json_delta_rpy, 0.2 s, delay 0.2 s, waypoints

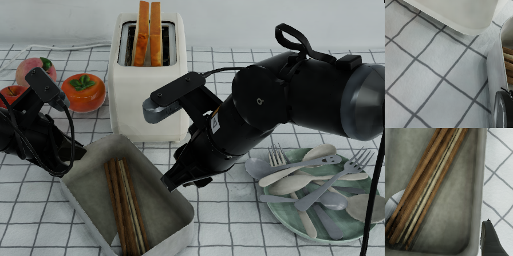R 374 19 101, 31 32 -89, 70 -72 -1, 22. L 452 199 56, 41 -53 -74, -79 -62 1, 2. Camera 12 30 520, 73 -2 -68, -1 -100 2

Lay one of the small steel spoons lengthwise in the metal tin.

{"right": {"position": {"x": -1.0, "y": -110.0, "z": -10.0}, "rotation": {"roll": -5.2, "pitch": -5.9, "yaw": 34.2}, "grip": 0.24}, "left": {"position": {"x": 0.1, "y": 0.3, "z": 0.1}, "rotation": {"roll": 0.5, "pitch": -0.2, "yaw": -0.6}, "grip": 0.00}}
